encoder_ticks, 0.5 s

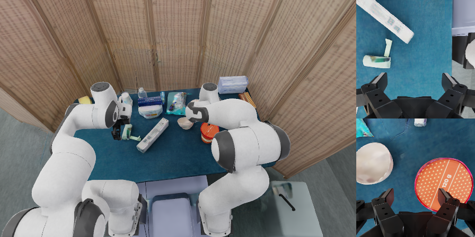R joints 24 -3 -18 -144 -2 141 -18, 454 -200 166, -1 0 -100, -33 -94 0, 70. L joints 0 -40 1 -154 0 111 44, 319 253 302, -5 0 -100, -100 -2 5, 85. Camera -160 -35 1172, 54 -1 -84, -1 -100 1
2320,2010,1848,407,2028,3650,1841,70,2047,1591,2056,291,2053,3316,2550,85

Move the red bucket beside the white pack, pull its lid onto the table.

2321,2014,1847,402,2030,3658,1834,30,2047,1591,2056,291,2053,3316,2550,85
